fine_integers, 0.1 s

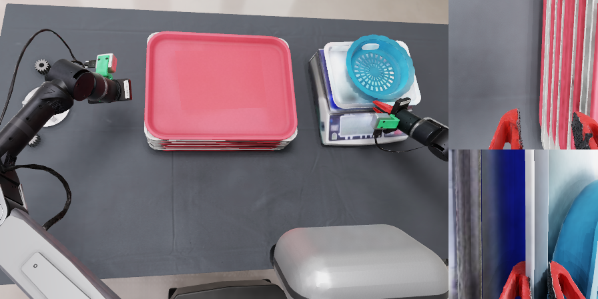R 556 -410 140, 75 35 -57, 59 3 80, 8. L 571 348 182, 29 -27 -92, -3 -96 27, 25. Camera 183 206 1010, 27 -14 -95, -7 -99 13
55554,-40971,13990,15521,19151,11653,772,57076,34850,18215,28344,157,4307,2502

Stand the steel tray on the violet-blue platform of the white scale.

55576,-40879,13678,15604,19080,11973,0,57078,34863,18215,28347,166,4310,2475
